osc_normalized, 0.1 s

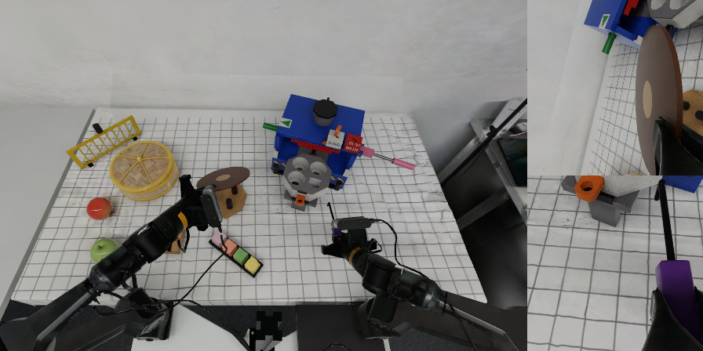R 188 -210 149, 65 9 -76, 12 -99 -2, 22. L 263 141 282, 81 -39 -44, -55 -23 -81, 4. Camera -104 22 910, 55 -2 -84, 0 -100 2

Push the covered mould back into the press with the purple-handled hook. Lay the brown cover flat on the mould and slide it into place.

[-0.028, 0.103, 0.024, 0.003, 0.003, 0.042, 1.00, 0.084, -0.101, -0.060, 0.059, -0.070, -0.118, 1.00]
